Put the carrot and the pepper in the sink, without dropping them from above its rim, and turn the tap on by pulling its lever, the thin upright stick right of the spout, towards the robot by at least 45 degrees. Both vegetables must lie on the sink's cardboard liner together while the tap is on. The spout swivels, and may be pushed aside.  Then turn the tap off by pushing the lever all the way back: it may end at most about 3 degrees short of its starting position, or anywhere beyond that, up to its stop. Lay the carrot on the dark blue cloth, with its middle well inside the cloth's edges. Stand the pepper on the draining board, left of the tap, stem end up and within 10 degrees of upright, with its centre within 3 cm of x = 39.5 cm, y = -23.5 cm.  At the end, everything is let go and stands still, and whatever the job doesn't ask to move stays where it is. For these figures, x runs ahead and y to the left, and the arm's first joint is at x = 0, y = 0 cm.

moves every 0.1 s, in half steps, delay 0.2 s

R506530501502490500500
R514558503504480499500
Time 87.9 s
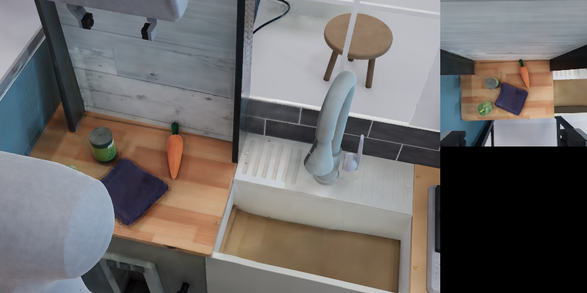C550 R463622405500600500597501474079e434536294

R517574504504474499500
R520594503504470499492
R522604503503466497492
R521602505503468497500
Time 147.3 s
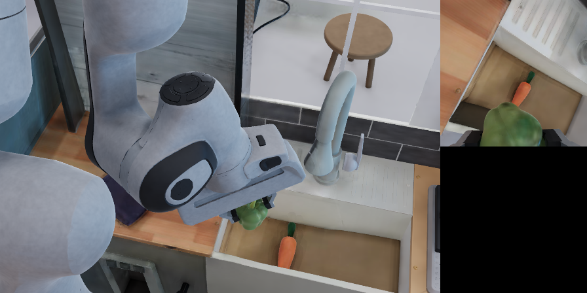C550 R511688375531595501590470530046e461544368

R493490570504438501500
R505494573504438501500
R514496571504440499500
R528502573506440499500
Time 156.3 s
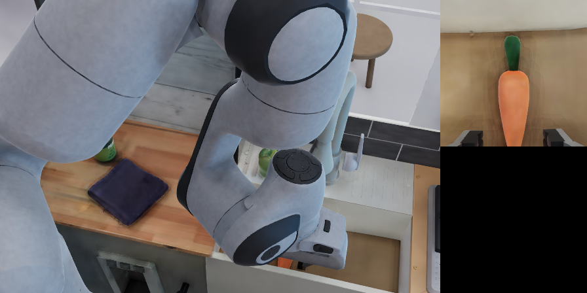C550 R527723368502600502597498474050e505570357

R507514506502500492500
R507506506500500492495
R505502505500500492495
R505500503500500492491
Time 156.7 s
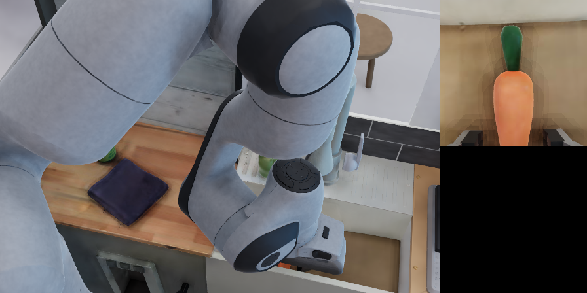C550 R527727368502600502597498474049e507575358

R505500503499502494491
R504500499499502494491
R503500497499500496491
R501500496499500498495
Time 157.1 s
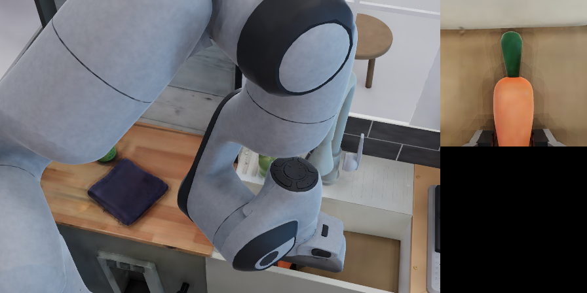C550 R528727369504600503597497474029e507575359

R499500496500500500491
R499500496500500500491
R499500496500500500495
R499500496500500500491
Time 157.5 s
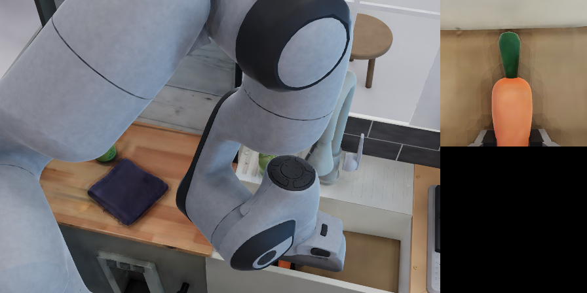C550 R528727370506600502596495474022e506576360

R499500496500500500495
R499500498500498500495
R499464496500498502495
R499428496500498502506
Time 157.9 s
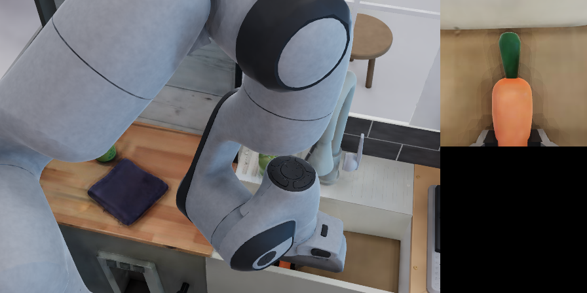C550 R528727369506600503596495473020e506575360

R499420496
R499418498
R495436497
R493456496
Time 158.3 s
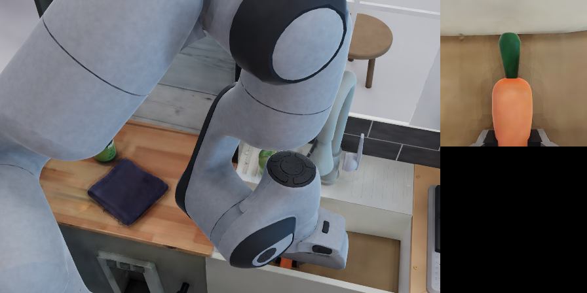C550 R529722369508600503596494473020e504571359

R493472494
R493480494
R495482497
R499484498
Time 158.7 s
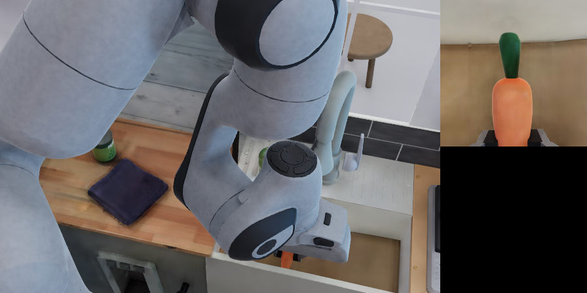C550 R529718369507600503596494473020e502567358

R500486502
R499490504
R497496503
R497502503
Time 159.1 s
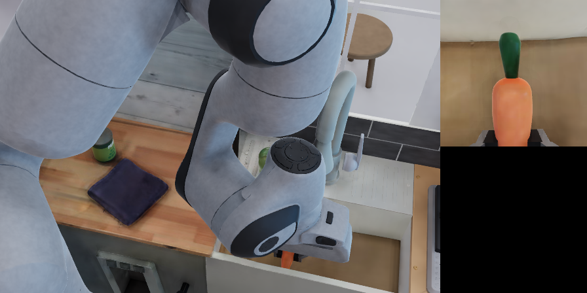C550 R529716368506600502596495474020e501565357

R498504501
R500506502
R500504502
R502504500
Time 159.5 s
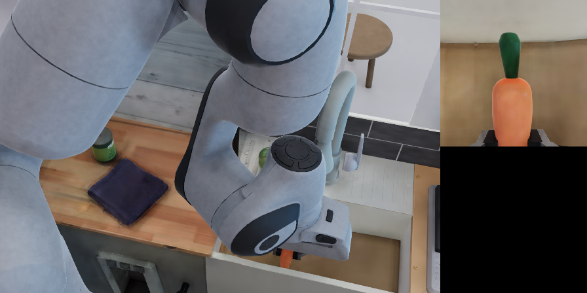C550 R528716369505600502597496474020e501563356

R502504500
R502504500
R502504500
R502504500
R495466503
R486428505502502499500
R475404508502500499500
R465388510502498499500
R444398511500492500500
R425414511500486500500
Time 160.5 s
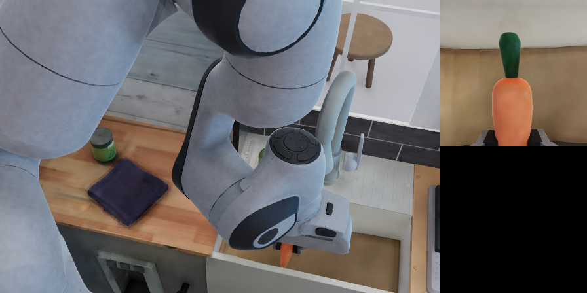C550 R527710370506600503597495475020e497559354

R406442514498478501500
R394464520498472501500
R396478520498468500500
R404482524499464498500
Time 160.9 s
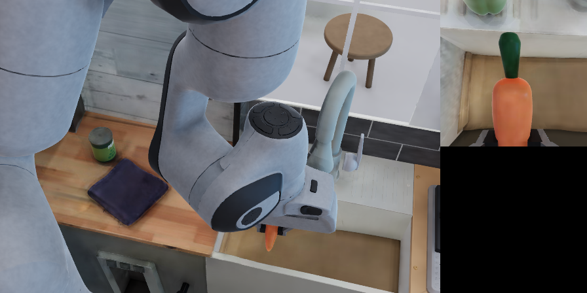C550 R518700372505600504598496482020e488549352

R412482524499462496500
R417482529501458496500
R419480536501456494500
R424478541501452494500
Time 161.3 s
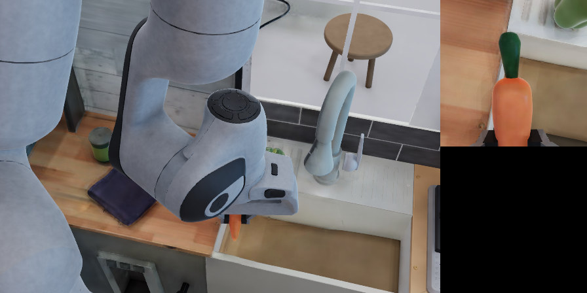C550 R503699376502600503600498499020e481547357

R426476544501450494500
R426476544501450494500
R426476542503452495500
R420478534503454497500
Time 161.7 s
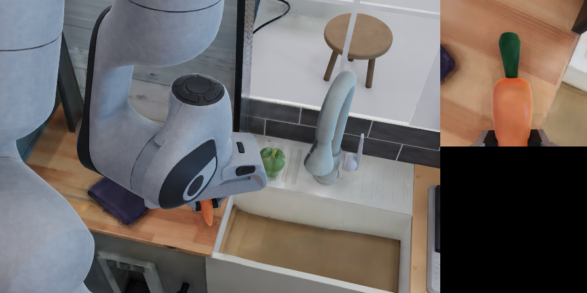C550 R491698383501600504597498522020e474546362

R415478527503456497500
R414480522503460497500
R414480514503466497500
R421482510503472497500
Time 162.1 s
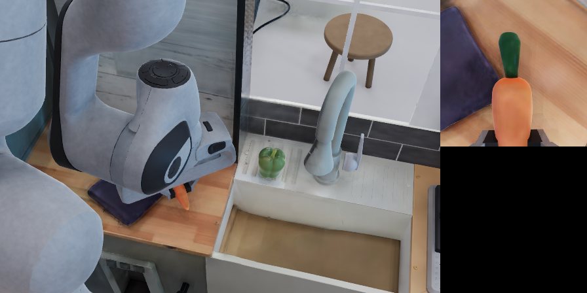C550 R479696389500600504590498544020e466544365

R437484503503480495500
R451490500503486495500
R461496499505488495500
R470502497505490497500
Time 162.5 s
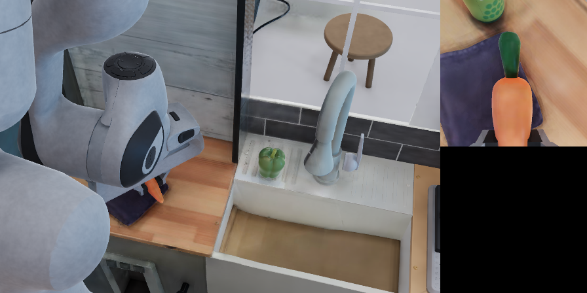C550 R467696391500600503582499557020e459543367

R476504496503492497500
R484510496503494497500e481514528
R490516498503496495500
R492522498
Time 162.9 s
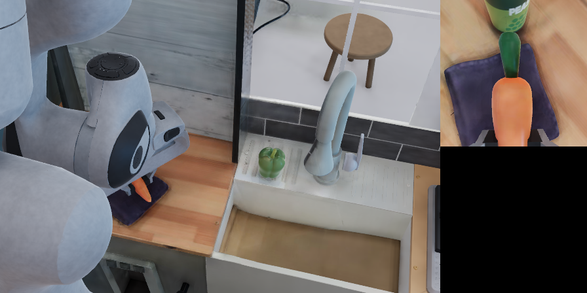C550 R462696391499600504580498560020e456543369

R493524496
R497524497
R500522500
R503516503
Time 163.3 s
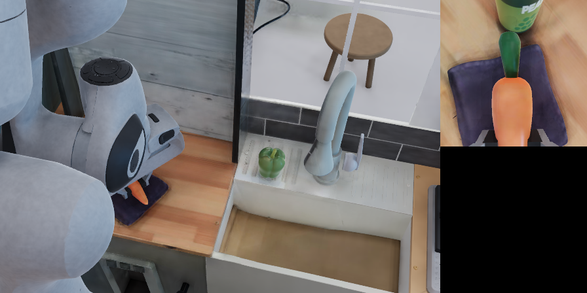C550 R461697390500600504579497562020e455545371

R504512507
R504508509503502497533
R504506509503502497533
R502506507503502497522
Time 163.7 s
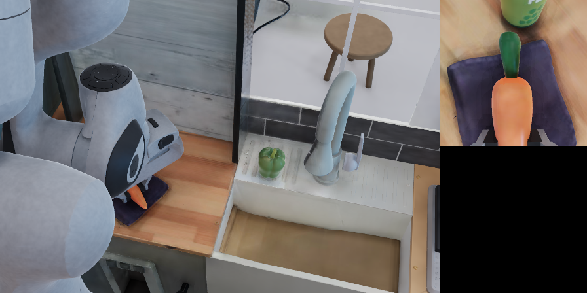C550 R461699389500600504579498562025e455547374

R503506505
R501506502
R501504502
hold
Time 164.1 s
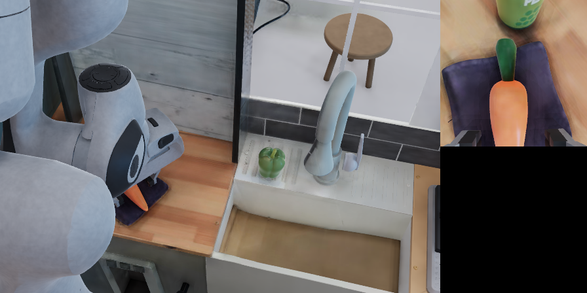C550 R461699390501600505579496561053e455548375

hold
hold
hold
hold
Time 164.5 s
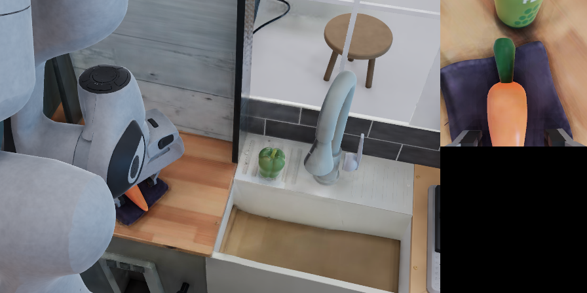C550 R461700390501600505579496561052e454548376

hold
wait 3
R501462506
R502426511498500501500
R509396531
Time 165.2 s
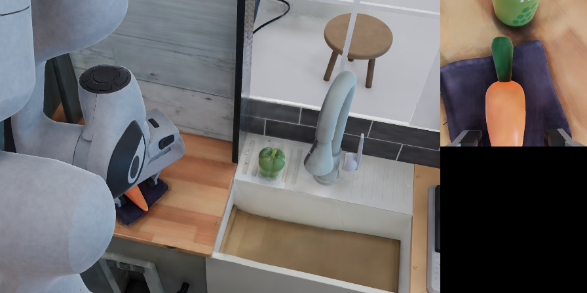C550 R461700390502600505579496561052e454547375

R513372546
R515376547
R523390541
R524426518
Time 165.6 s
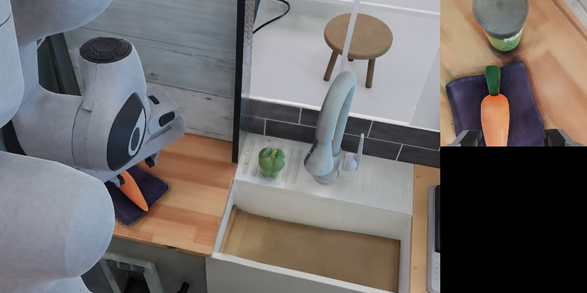C550 R461690397500600504579497561052e452539362

R516458502497496497500
R510480492494496499500
R508492485494496499500
R508496485494496499500
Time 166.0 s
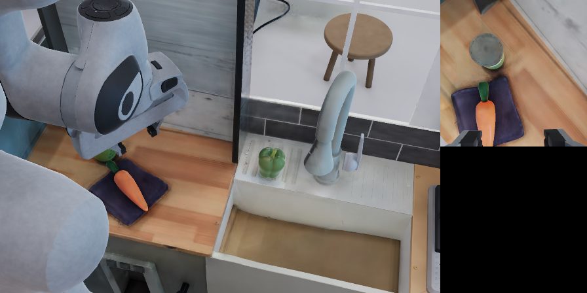C550 R463679402501600506580495559052e448533347

R507496487494496499500
R507494489
R504494493
R500494498
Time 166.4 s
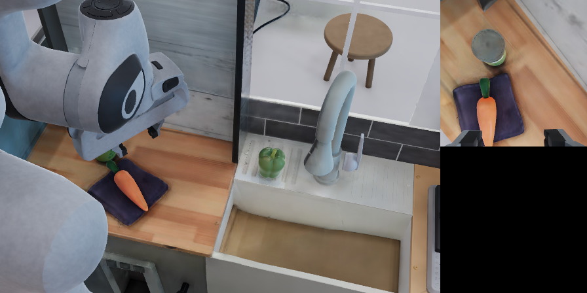C550 R464679401501600504579496561052e448532346

R498496500
hold
hold
hold
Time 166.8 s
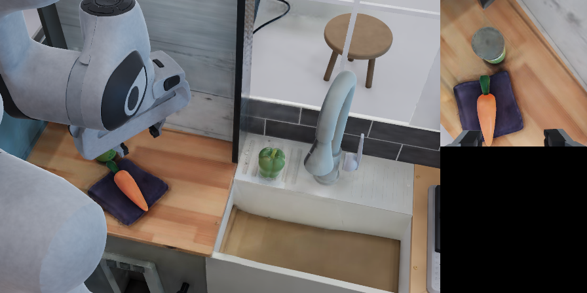C550 R464678401502600503579496561052e448532345

hold
hold
hold
hold
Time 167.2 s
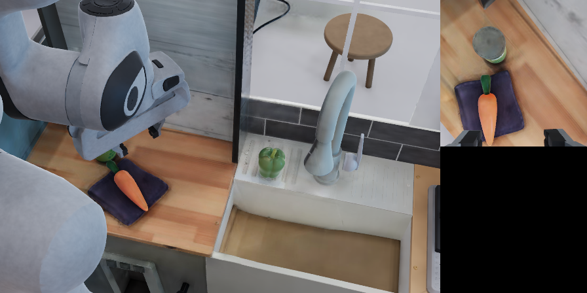C550 R464678400502600503579497561052e448532345

hold
hold
hold
hold
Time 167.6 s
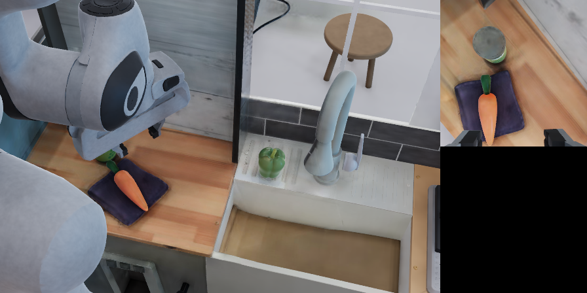C550 R464678400502600503579497561052e448532345

hold
hold
hold
hold
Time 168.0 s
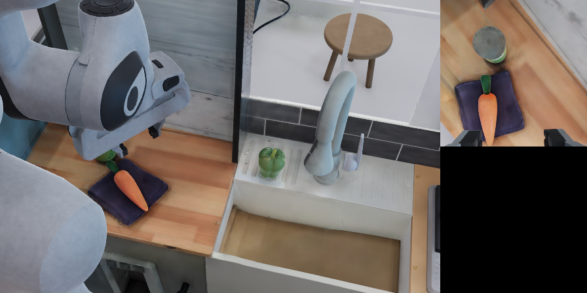C550 R464678400502600503579497561052e448532345

hold
hold
hold
hold
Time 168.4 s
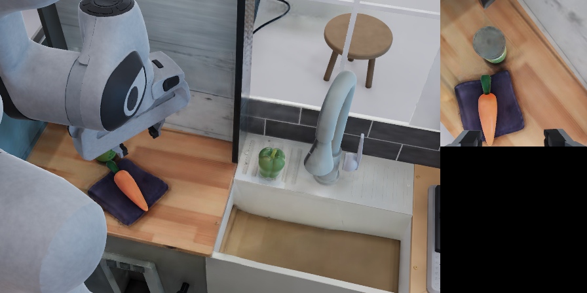C550 R464678400502600503579497561052e448532345

done
